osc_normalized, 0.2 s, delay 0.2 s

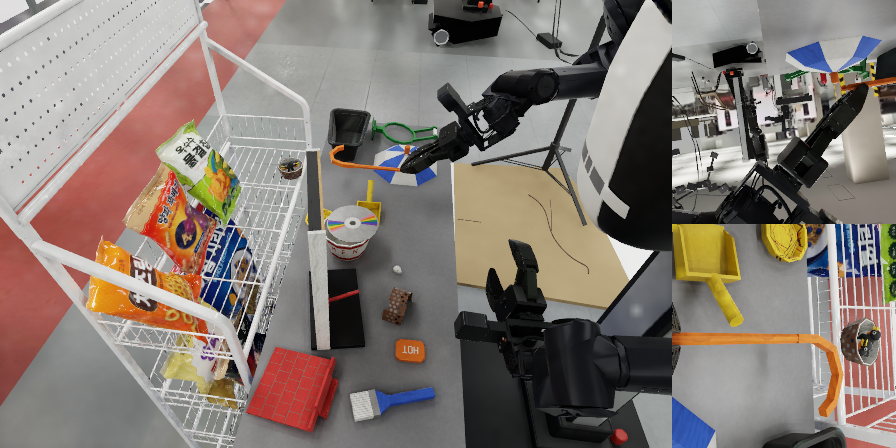R 372 -281 95, 75 -4 -67, -7 -100 -1, 8. L 176 -17 107, 10 -99 -2, -14 -3 99, 94. Camera 433 588 763, 9 -69 -71, -99 -13 -1

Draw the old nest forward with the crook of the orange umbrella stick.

[-0.105, -0.024, -0.095, 0.001, -0.006, 0.022, 1.00, 0.000, 0.000, 0.000, 0.000, 0.000, 0.000, -1.00]
